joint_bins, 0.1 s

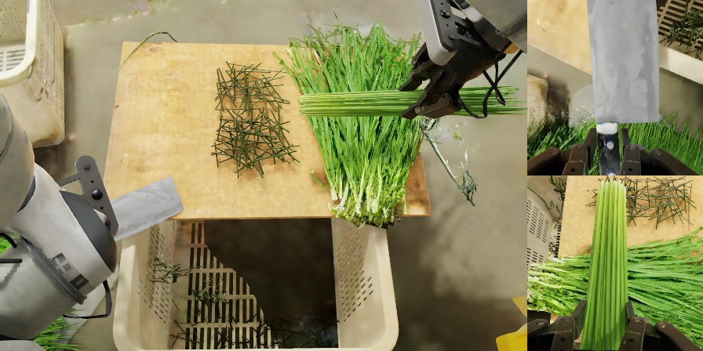R joints 57 8 -61 -134 41 127 -123, 489 -242 164, -1 42 -91, 100 2 -1, 45. L joints 12 4 -37 -175 -68 199 108, 307 325 48, 25 17 -96, -87 -39 -29, 30. Camera -22 3 863, 47 -1 -88, 1 -100 2

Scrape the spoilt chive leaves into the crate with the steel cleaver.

128 128 128 128 128 128 128 14 127 129 128 131 115 127 141 0
